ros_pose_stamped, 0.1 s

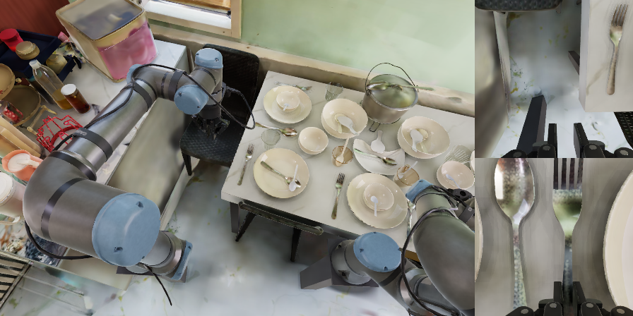R 127 -678 45, 5 -2 -100, -27 -96 1, 12. L 375 149 233, -14 4 -99, -27 -96 0, 19. Camera -177 30 1049, 49 2 -87, 5 -100 0
right_pose: {position: {x: 0.1265, y: -0.6778, z: 0.0448}, orientation: {x: 0.991, y: -0.134, z: 0.026, w: 0.007}}
right_gripper: {position: 0.0123}
left_pose: {position: {x: 0.3752, y: 0.1495, z: 0.2328}, orientation: {x: -0.988, y: 0.135, z: 0.070, w: 0.009}}
left_gripper: {position: 0.0186}

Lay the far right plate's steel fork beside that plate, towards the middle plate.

right_pose: {position: {x: 0.1260, y: -0.6774, z: 0.0193}, orientation: {x: 0.991, y: -0.133, z: 0.025, w: 0.007}}
right_gripper: {position: 0.0000}
left_pose: {position: {x: 0.3751, y: 0.1494, z: 0.2327}, orientation: {x: -0.988, y: 0.135, z: 0.070, w: 0.009}}
left_gripper: {position: 0.0190}
